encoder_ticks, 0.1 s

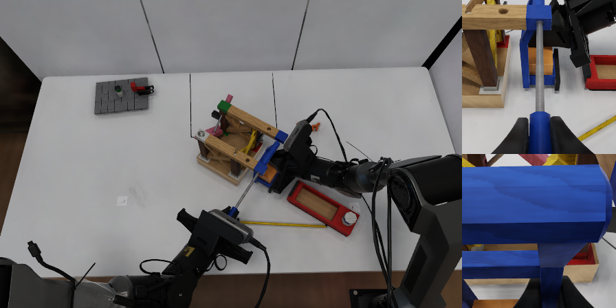R joints 14 115 -40 -51 -48 15, 362 -86 66, 49 71 -50, 82 -57 -1, 10. L joints -80 86 -28 -74 -43 42, 194 13 156, 71 -49 -51, -56 -83 1, 13. Camera 1 4 861, 43 1 -90, -3 -100 -2
2204,3358,1591,1472,1505,2217,10,1133,3032,1727,1207,1562,2530,13

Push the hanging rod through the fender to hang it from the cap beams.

2203,3358,1590,1470,1505,2221,0,1152,3042,1715,1226,1573,2530,0
